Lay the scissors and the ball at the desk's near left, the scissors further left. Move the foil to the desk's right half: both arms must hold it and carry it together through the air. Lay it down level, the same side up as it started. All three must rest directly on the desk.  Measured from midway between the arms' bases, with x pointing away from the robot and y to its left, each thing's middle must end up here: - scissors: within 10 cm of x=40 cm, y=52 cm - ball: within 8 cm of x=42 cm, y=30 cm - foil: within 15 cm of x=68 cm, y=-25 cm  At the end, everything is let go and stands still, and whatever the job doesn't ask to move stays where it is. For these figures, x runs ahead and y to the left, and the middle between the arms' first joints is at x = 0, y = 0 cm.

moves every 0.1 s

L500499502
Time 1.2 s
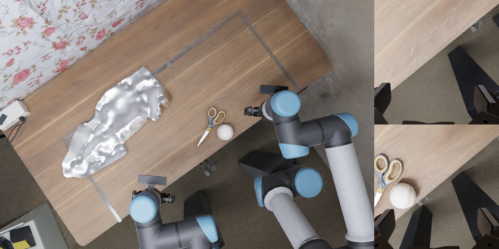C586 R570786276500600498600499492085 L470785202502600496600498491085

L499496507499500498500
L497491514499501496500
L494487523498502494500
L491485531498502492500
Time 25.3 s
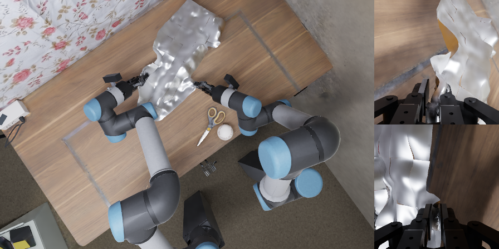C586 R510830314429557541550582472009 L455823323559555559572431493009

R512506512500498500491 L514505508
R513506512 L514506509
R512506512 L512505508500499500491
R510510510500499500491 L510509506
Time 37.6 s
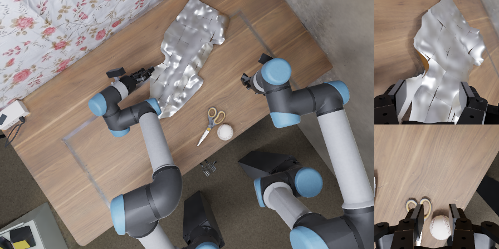C586 R562782300499600501589501454027 L457823329557555561572431495055

L500488500
L500495500
hold
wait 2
L510501500497500500500
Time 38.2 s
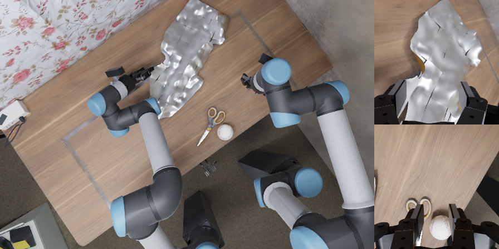C586 R562782300500600501589501454027 L458820329557555561572431496055

L536504500490500500500
L574509495481499501500
L610514483473498503500
L632518464467497507500
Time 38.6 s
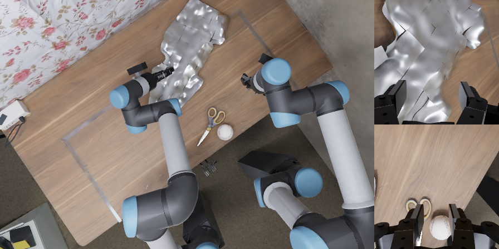C586 R562782300500600501589501454027 L485824326555570547574434513055

L640520441464496512500
L590514454476497510500
L582514439478497514500
L576515423479497519500
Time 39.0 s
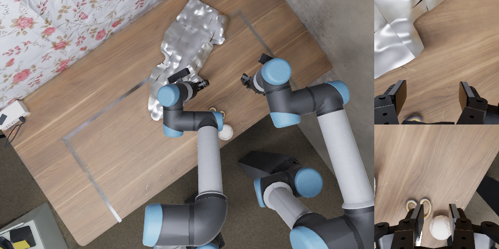C586 R562782300500600501589501454027 L520829306541589522581454536055

L591517391475497527500
L563513396481497528500
L540509408487498526500
L522506429493499521500
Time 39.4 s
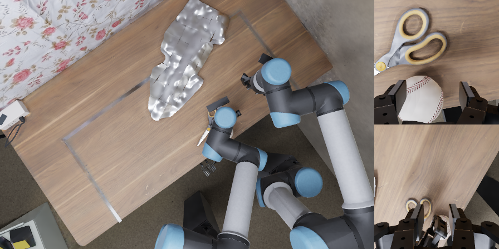C586 R562782300500600501589501454027 L542833271509600502589492545055

L510504455497500514500
L503503480499500506500
L501502494
L500502498
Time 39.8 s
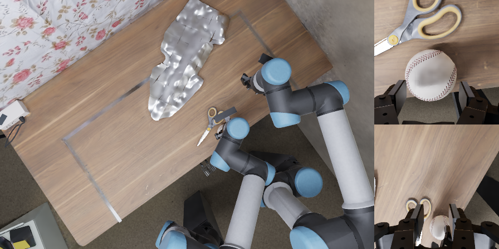C586 R562782300500600501589501454027 L544834263500600500589500545055

L500502498
L500502498
hold
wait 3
L499506500500500500530
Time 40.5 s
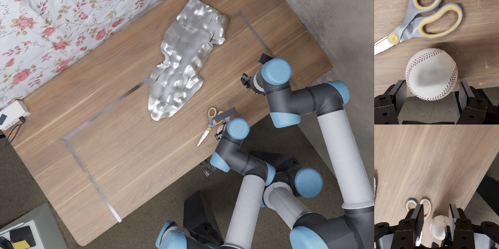C586 R562782300500600501589501454027 L544834263500600500589500545055

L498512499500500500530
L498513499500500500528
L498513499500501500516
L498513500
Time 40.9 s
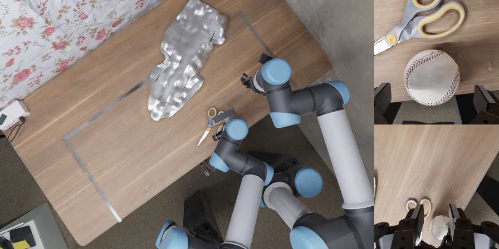C586 R562782300500600501589501454027 L544838262500600500590499545085

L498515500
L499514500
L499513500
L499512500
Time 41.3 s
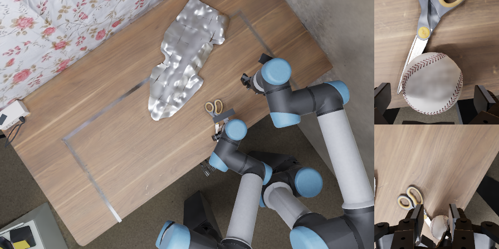C586 R562782300500600501589501454027 L544842262500600501590499544085

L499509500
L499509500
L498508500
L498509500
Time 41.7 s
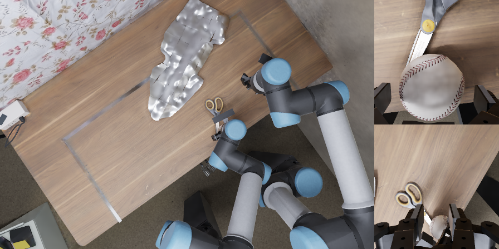C586 R562782300500600501589501454027 L544844262500600501590499544085

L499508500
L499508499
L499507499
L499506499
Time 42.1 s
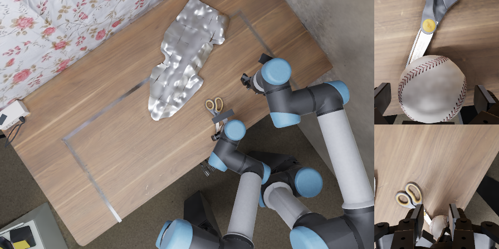C586 R562782300500600501589501454027 L543846262500600501590499544085

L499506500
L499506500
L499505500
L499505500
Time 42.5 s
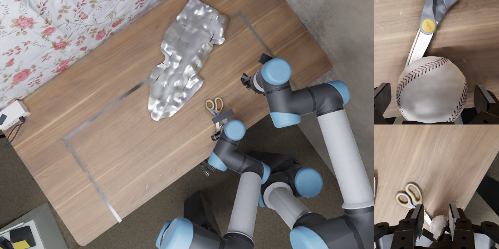C586 R562782300500600501589501454027 L543848262500600501590499544085

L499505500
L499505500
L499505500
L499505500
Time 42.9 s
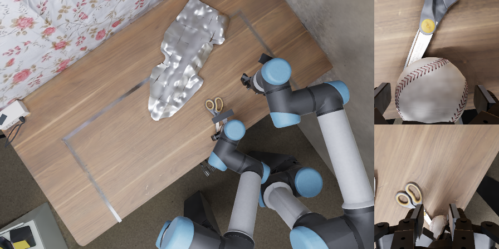C586 R562782300500600501589501454027 L543849262500600501590499544085

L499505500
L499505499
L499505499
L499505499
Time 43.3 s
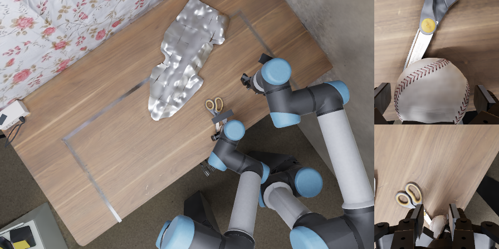C586 R562782300500600501589501454027 L543850262500600501590499544085

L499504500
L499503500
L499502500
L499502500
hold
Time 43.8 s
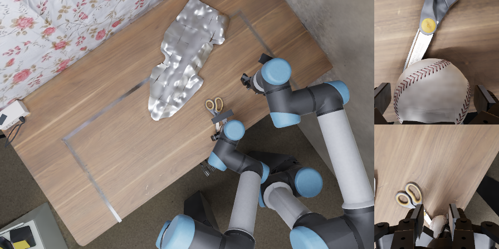C586 R562782300500600501589501454027 L543850262500600500590500544085

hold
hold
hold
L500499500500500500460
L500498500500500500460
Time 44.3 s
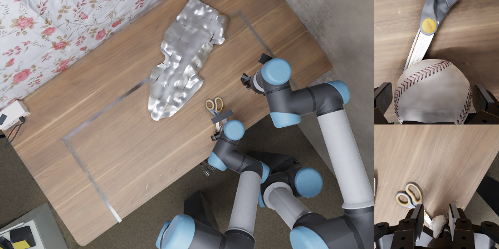C586 R562782300500600501589501454027 L543851262500600500590500544077

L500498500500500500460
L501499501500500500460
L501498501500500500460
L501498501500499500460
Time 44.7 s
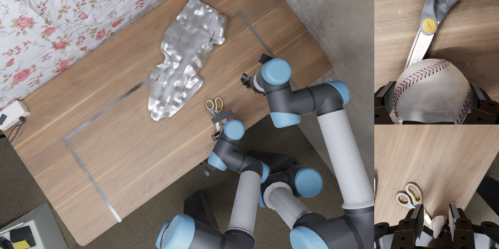C586 R562782300500600501589501454027 L543851262500600500590500544071

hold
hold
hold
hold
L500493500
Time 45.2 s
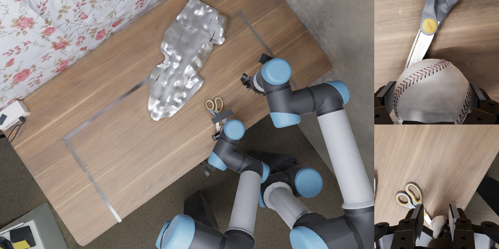C586 R562782300500600501589501454027 L543850262500600500589500545071

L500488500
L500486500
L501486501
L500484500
